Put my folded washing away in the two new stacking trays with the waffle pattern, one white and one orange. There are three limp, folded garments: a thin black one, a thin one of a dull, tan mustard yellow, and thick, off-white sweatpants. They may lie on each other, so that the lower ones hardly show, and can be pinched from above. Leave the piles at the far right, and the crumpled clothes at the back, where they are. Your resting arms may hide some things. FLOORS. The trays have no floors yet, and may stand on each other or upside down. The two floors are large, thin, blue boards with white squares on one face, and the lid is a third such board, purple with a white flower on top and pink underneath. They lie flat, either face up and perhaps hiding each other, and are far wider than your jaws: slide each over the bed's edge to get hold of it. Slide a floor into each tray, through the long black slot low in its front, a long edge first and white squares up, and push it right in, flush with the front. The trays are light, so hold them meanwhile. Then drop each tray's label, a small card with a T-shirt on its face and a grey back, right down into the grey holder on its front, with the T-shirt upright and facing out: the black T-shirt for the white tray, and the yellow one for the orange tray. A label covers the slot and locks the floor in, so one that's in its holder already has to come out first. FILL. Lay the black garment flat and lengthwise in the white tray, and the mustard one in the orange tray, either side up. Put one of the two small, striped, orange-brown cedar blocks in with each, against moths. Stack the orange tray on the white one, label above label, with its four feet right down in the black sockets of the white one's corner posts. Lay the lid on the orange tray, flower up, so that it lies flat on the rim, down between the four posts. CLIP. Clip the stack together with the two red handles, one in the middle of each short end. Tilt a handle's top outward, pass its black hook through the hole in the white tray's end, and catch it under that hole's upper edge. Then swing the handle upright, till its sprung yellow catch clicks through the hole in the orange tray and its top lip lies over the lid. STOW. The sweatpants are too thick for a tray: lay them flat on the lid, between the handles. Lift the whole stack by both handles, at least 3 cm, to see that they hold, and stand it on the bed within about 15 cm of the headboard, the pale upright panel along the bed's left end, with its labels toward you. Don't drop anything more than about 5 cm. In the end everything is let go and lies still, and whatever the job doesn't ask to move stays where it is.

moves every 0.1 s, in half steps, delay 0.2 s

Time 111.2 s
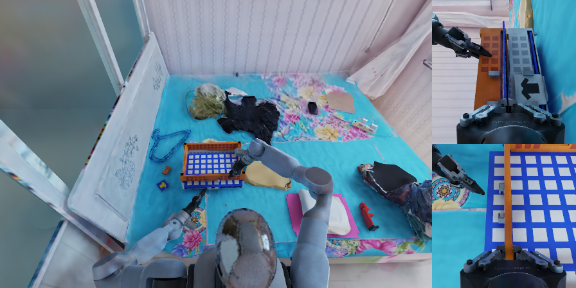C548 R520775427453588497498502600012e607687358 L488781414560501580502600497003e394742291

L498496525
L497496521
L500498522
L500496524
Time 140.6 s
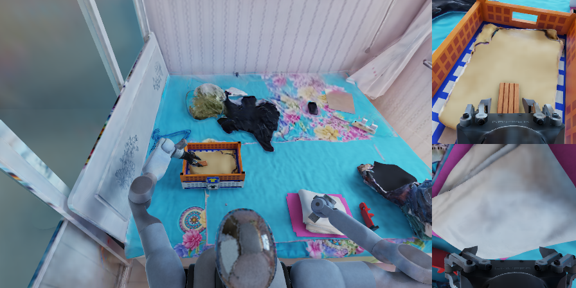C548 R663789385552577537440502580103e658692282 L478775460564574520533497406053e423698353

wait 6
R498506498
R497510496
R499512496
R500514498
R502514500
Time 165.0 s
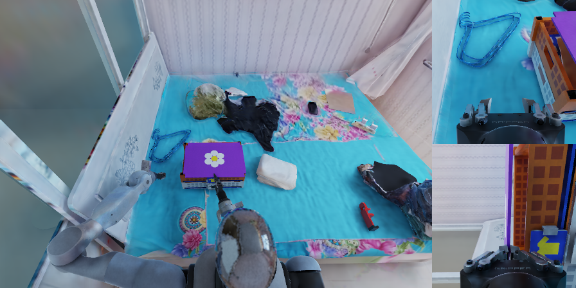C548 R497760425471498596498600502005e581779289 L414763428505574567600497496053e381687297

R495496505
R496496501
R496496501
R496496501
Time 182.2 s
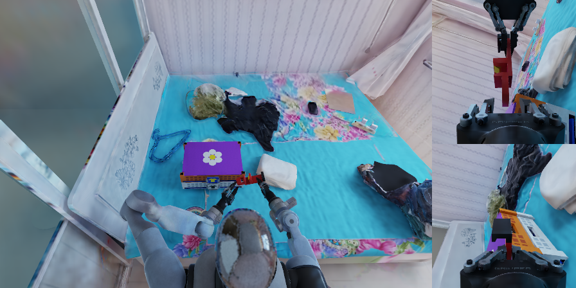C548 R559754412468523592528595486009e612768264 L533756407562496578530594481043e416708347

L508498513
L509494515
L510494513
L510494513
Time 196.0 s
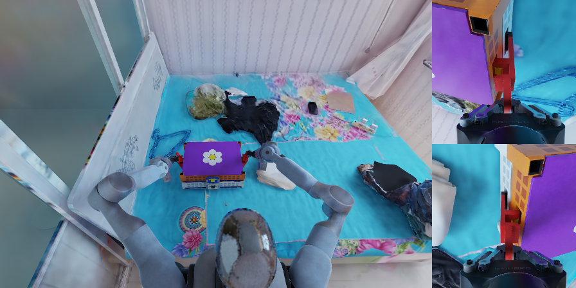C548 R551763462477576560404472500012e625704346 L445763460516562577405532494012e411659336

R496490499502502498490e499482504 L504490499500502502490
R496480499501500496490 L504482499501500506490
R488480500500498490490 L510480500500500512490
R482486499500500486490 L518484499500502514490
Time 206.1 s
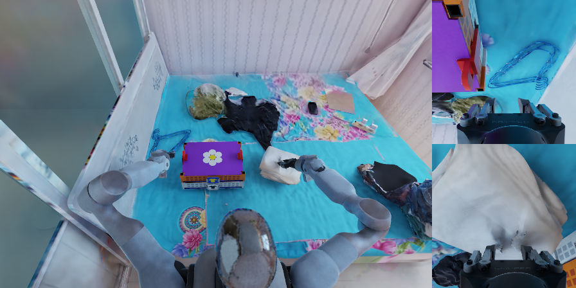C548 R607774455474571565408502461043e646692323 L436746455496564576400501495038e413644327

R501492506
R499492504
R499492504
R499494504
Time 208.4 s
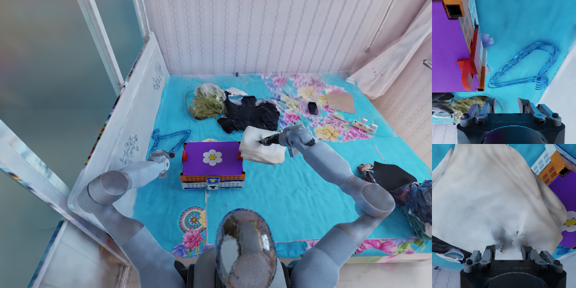C548 R562720455463570562415501448043e635671332 L436746455496564576400501495038e413644327

R368498498500486498490e435460547
R366504498500486498490
R368520500500486500490
R368528500500486500490
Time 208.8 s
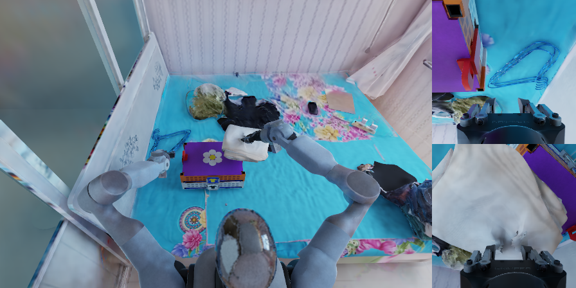C548 R535717455457570558420501440043e623665342 L436746455496564576400501495038e413644327

R372542499498488500490e416484546
R370546499498488500490e410484545
R378554500500488498490
R379558502500488500490
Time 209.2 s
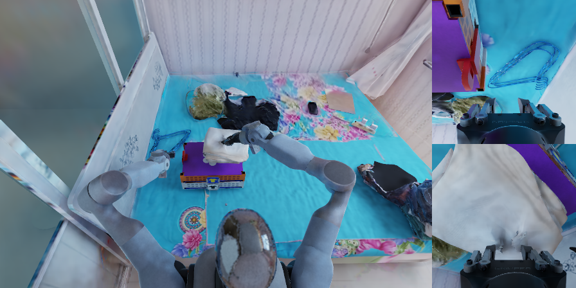C548 R507724454451569553427501432043e608664352 L436746455496564576400501495038e413644327

R417574502498492500490
R450580502498496500490
R489580506e478522514
R500576502e486518511
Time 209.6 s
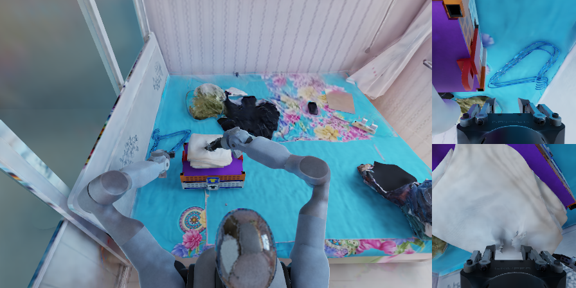C548 R488736454447569550431500427043e595667359 L436746455496564576400501495038e413644327

R506558499
R504544497
R500522498
R501518496
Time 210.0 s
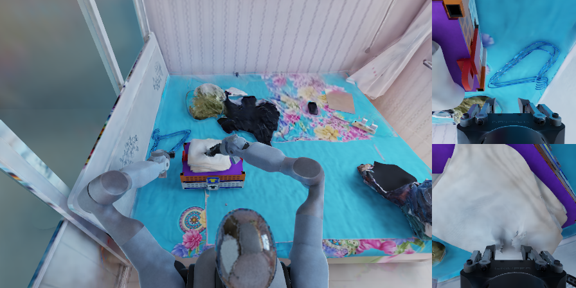C548 R488746455448569550431500428043e593671360 L436746455496564576400501495038e413644327

R501516496500498498540
R501516496500498498540
R503516495498500498540
R503518493495500497537
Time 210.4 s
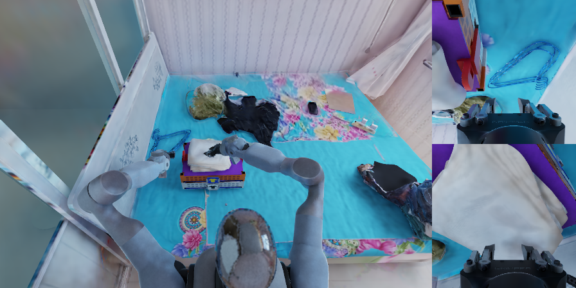C548 R488746455447568551432501427066e592671361 L436746455496564576400501495038e413644327

R503514495497500496523
R502506498500500500513
R502504500
R502504500
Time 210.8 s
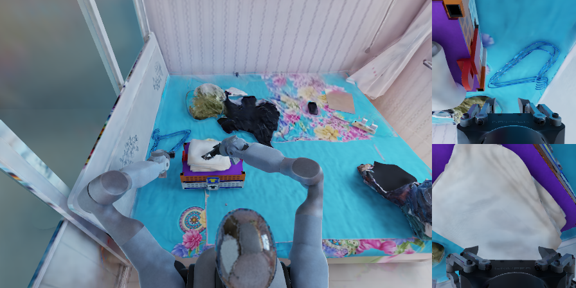C548 R488748455448569550432501427103e592671361 L436746455496564576400501495038e413644327

hold
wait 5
R504482497 L510502500494500501500
R507462493 L521502503488500500500
R521428492500504500500 L553498512473502498500
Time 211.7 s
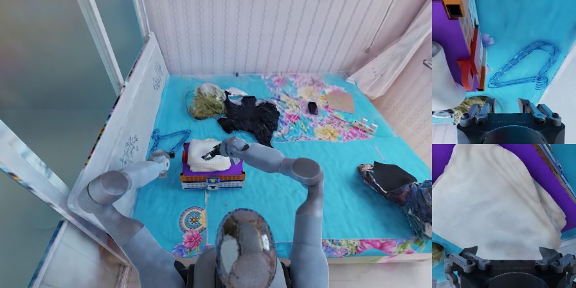C548 R488748454448570550432501427103e593670360 L435747454496566575400501494038e415644328

R531408489500508500500 L576500518463502498500
R569446503502528502500 L580490527465502498492
R603500511500546502500 L569496523467502499492
R621538506496552501500 L546496519478500500494
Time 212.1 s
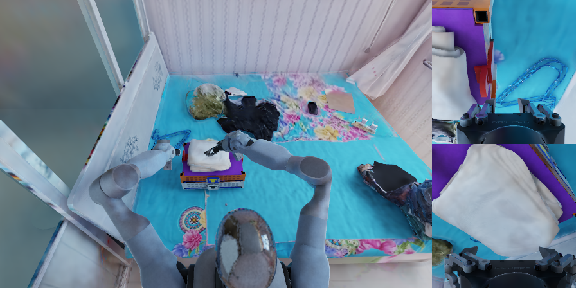C548 R497734455454569556424501435103e599666357 L447748455499582557400503494037e423643334

R615534507498552500500e538508486 L531496517488500500500
R615532509498552500460 L513500508
R615532511498550500460 L511500504
R599528512498544500460 L508502501
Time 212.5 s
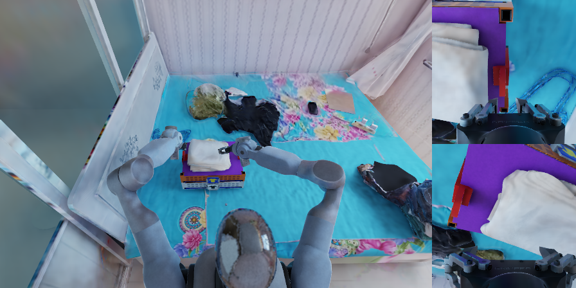C548 R523741457479570568404500470093e608666353 L453747457499588547400503493031e431644340

R581524509498536500460 L508502501
R550514506498524500469e509520503 L510502500
R535510504500516500481e508518501 L506502501e519492503
R512504502500506502494 Le516492501
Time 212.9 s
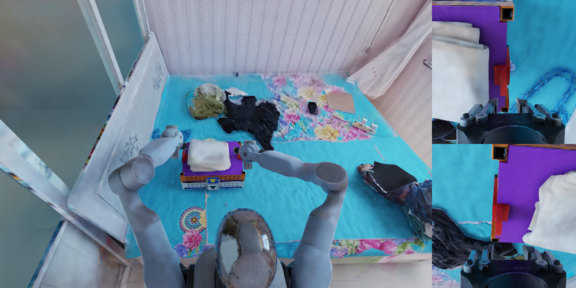C548 R540746459498571571400501497037e610669353 L454747457499588547400502493031e432644341

L496496501
L498496502
hold
hold
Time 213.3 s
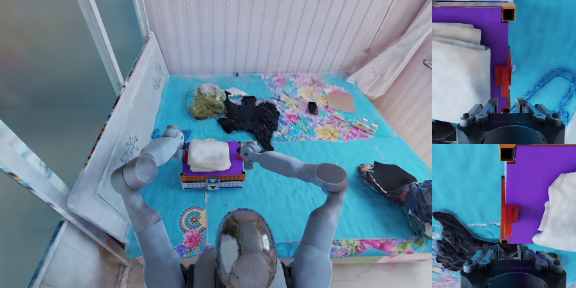C548 R542747460500571571400501499031e611670353 L454747457499589546400502494031e434643341

hold
hold
hold
hold
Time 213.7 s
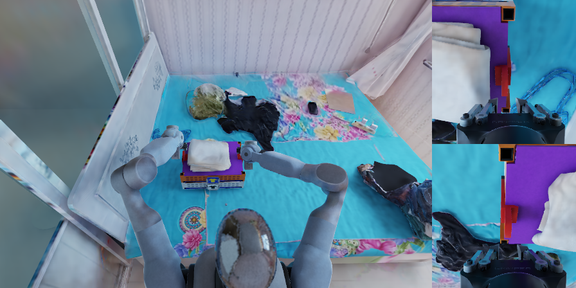C548 R542746460500571571400500499031e611671353 L454747457499589546400502493031e434644341

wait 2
R499518504 L500518502
R499534506 L503534504
R501542506 L502544502
R501524504 L502528500
R501518504 L500522500
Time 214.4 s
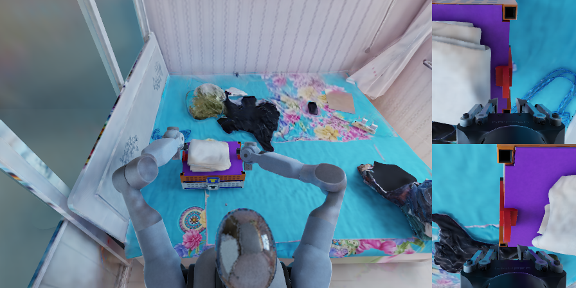C548 R542751460499571571400500499031e611672354 L455752458499588547400502493031e434645343

R501518506 L500520502
R501522504 L500524500
R501518504 L500520502
R501516504 L500520500
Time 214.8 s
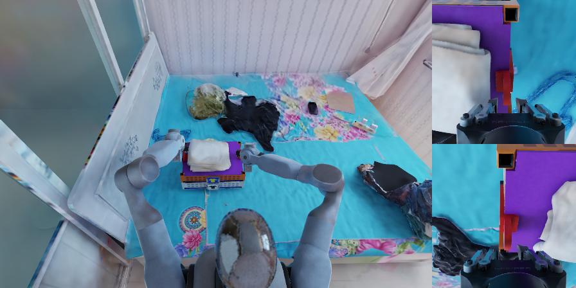C548 R542755461499571571400500499031e610674354 L455755459499588547400502493031e435647344

R501518504 L500520500
R501518504 L502520500
R500512502 L502514500
R500506502500502500469 L500508500500500502469
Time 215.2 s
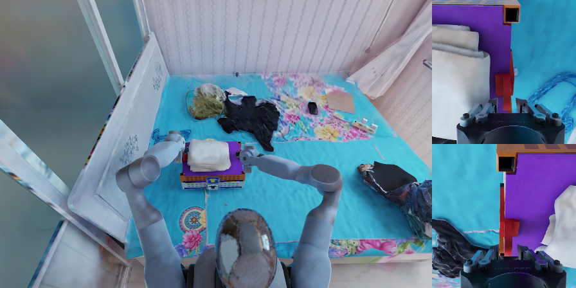C548 R542758462499571571400500499031e609676355 L455758459499588547400502493031e435649345

R500502502500500500469 L500504500500500502469
R500502500500500498480 L499506496498502500480
R498500500500500500488 L501506496498502500489
R498500500500500500488 L501506496498500500489
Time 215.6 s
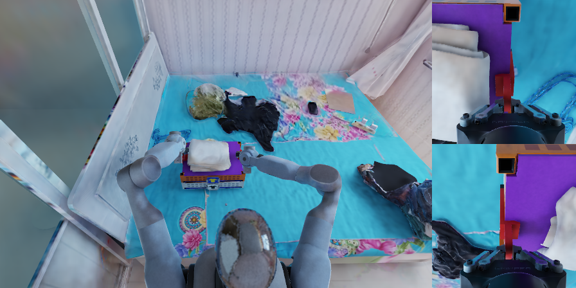C548 R542758462500571570400500500012e609676355 L455758460498588547400502494012e435649346

R500500500500500500488 L501506496498500500489
L501506496
L501506496
L502504498
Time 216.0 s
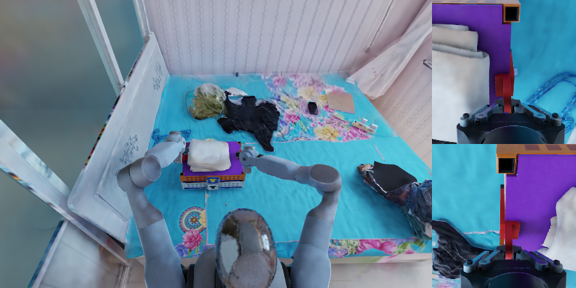C548 R542758462500571570400500500012e609676355 L455758460498588547400502494012e435649346

L500504498
L500504498
L501504496
L501504496
L502504498
R498492500 L502496498
R498484500 L501486496
R500466500 L502468498
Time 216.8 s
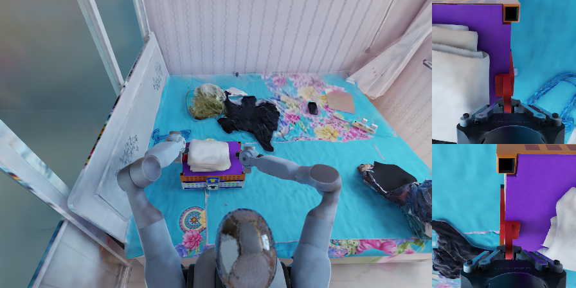C548 R542758462500571570400500500012e609676355 L455758460498588547400502494012e435649346

R498452502 L500450502
R497430509 L500430510
R496414515506500501490 L497414519508498499490
R483422509508500501490 L486424514508498499490
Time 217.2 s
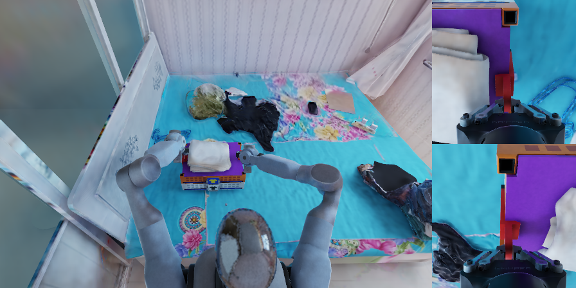C548 R542755460500573568400501499012e609673355 L455755456498590543400501494012e435646344

R472438501507502503490 L473438507508500499490
R454458489507500503490 L455460495506498499490
R443468485506498501490 L445472487506498499490
R440472484e480504511 L443474485506498499490
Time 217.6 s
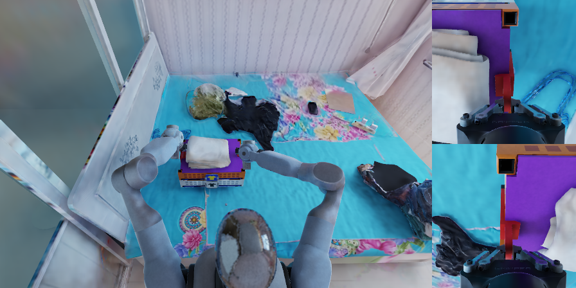C548 R537748457501573569400501500012e607671355 L450748454498590544400501495012e432643340

R443470485e478506512 L443474487506498497490
R443474485507500503490 L443474489506498497490
R442474483 L443476487506498497490e479482469
R442476483 L443474485506498499490e483480468
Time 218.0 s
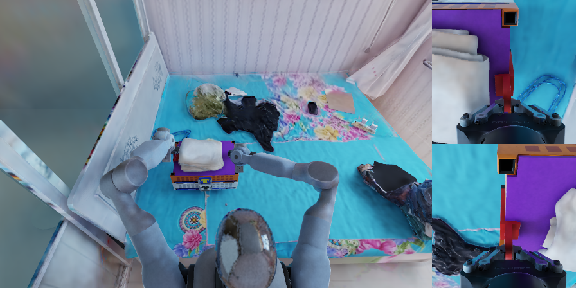C548 R528747453501572569400502500012e603671357 L441748450499590544400501495012e427641335

R442476483 L443472487506498499490
R442476483 L443474489506498499490
R442476483 L443476487506498499490
R442478483 L445476487506498499490
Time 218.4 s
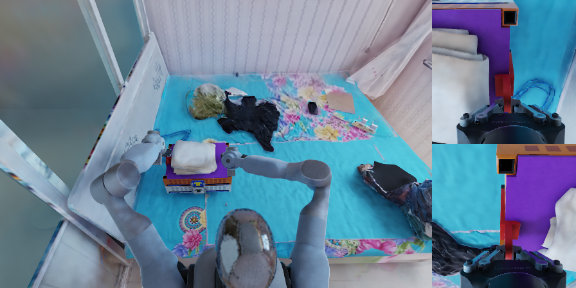C548 R517747447501572569400502500012e597671359 L430747445498590544400501495012e422639330

R445476485e469512511 L445476487506498499490
R444476483e469514511 L445476487506498497490e485486472
R444478483 L445478485506500497490e489486473
R442476483 L443476487506500499490
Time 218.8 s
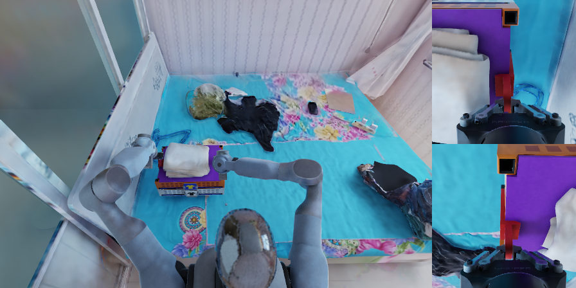C548 R507747442501572569400502500012e590672361 L420748439499590544400501494012e417639325

R445476485 L445476489506498499490
R456476491 L456476493506498499490
R467478495 L469478497506498499490
R485478505 L485478507506498499490
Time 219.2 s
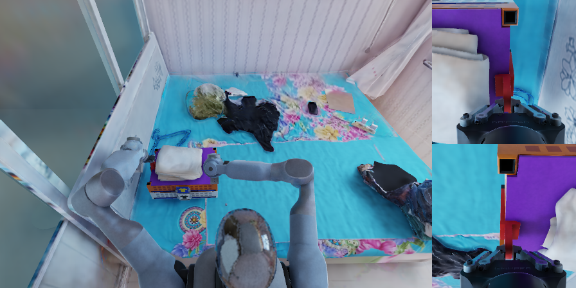C548 R497747437501572569400502499012e583673363 L410747434498590544400501494012e415638322

R493478509 L494478511506500499490
R496478511 L498478514508500499490
R496478511 L498478514508500497490
R495480509 L498480512
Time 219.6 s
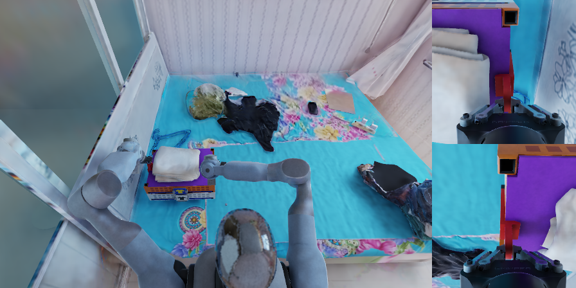C548 R495747436501572569400502499012e581673363 L408747434498590544400501494012e413638320

R497484507 L498480511
R499490504 L500484510
L501490506
L503492506
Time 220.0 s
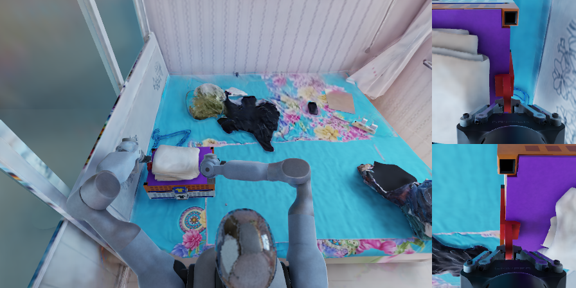C548 R495744437500571571400501500012e581673363 L408745434499589546400502494012e413638319

L503494504
L503496504
L503496504
hold
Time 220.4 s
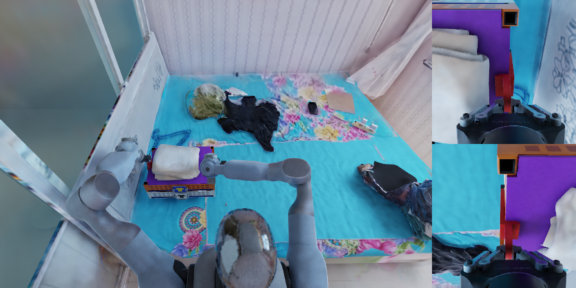C548 R495744438500571571400501500012e581673363 L408745435499589546400502494012e413638319

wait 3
R498518498 L500514500
R498534498498500500490 L500530500498500502490
R499548496 L501544496
R499546496 L501544494
R500530498 L501530496
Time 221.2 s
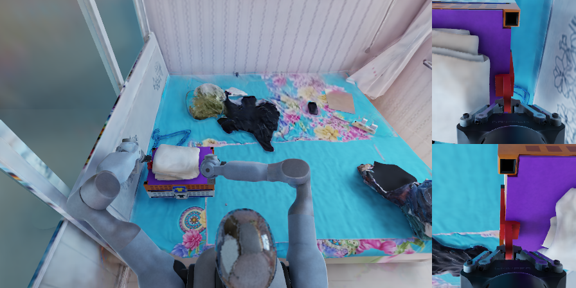C548 R495749438500571570400500500012e581674364 L408748435499588547400501494012e412639320

R500526498498500500490 L500526498
R500524498 L500524498
R500524498 L499524496
R498520498 L499520496
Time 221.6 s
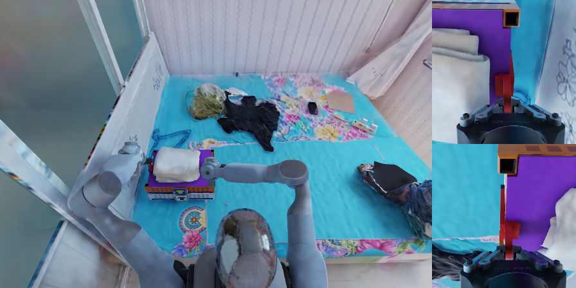C548 R495753438500571570400500500012e581677364 L408753435498589546400501494012e412641322

R500522498e501522504 L499520496
R499522496e503524504 L499522496
R499522496 L501524496
R500516498 L502518498
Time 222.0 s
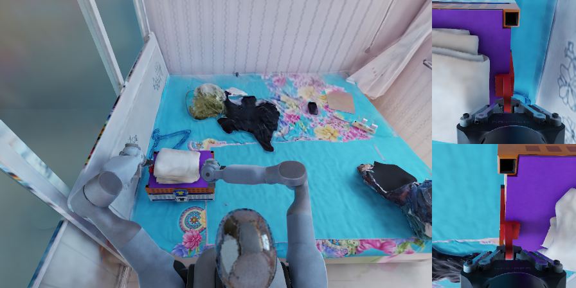C548 R495757438500571570400500500012e580680365 L408756435498589546400501494012e412642323

R500510498500500500519 L500510498498500500520
R499506496500500502519 L499508496498500500520
R503510493498500500516 L499508494498500502516
R511524490495502497505 L491520483494498503505
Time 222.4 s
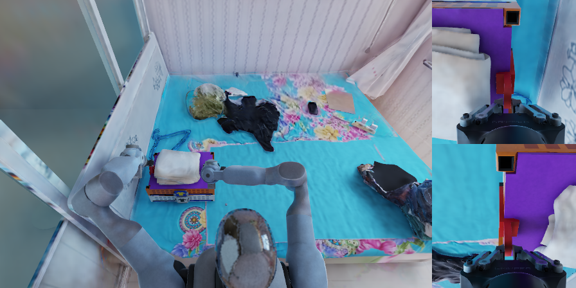C548 R493755439498570572400498499026e581681365 L409755437500588548400502495026e412643324

R513524492495502495500 L491522483494498503500
R509518492 L492518487
R505510495 L494512491
R504508497 L497506494
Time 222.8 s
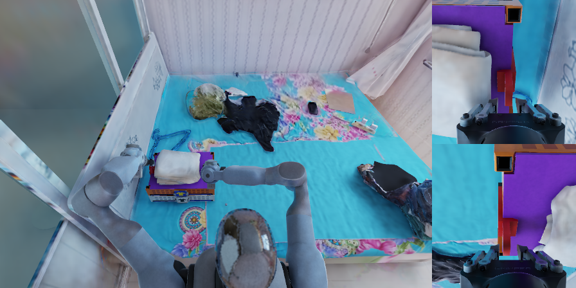C548 R494757438499571571400499500030e581681365 L408757436498588547400501494030e412643324

R502504498 L498504498
L500502500
hold
hold
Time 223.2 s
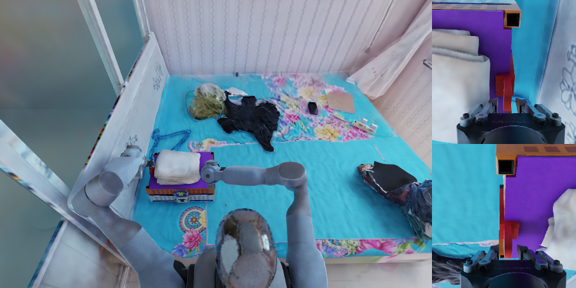C548 R495758438500571570400500500030e581681365 L408758435498589546400501494030e412643324

hold
hold
hold
hold
hold
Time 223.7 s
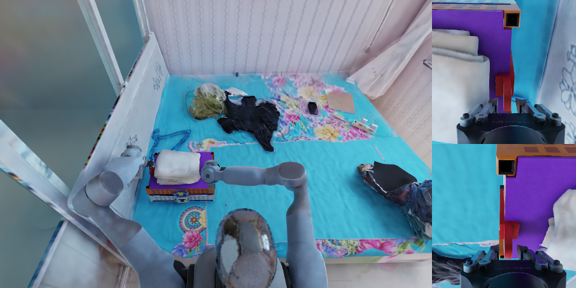C548 R495758438500571570400500500030e581680365 L408758435498589546400501494030e412641323

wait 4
R504460475 L500460474
R508422448 L502422449
R517402430 L501406431
R529416420 L498420415
R520454450 L499458443e474486429
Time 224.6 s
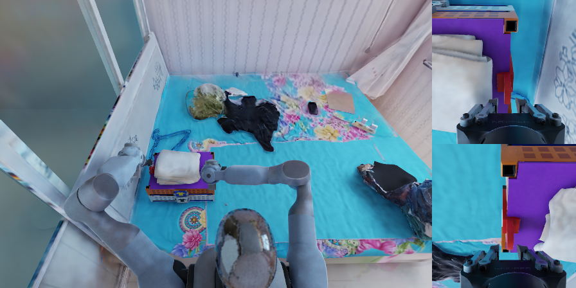C548 R497746429501572570400500501030e584675363 L409745427497589546400500494030e411636315

R501484484e509478492 L501488480e481504473
Re501488496 L503506495
hold
hold
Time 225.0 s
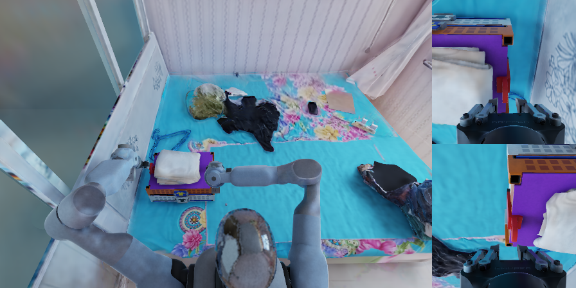C548 R500741423500571570400500500030e589670361 L408740421497589546400500494030e409633305

hold
hold
hold
hold
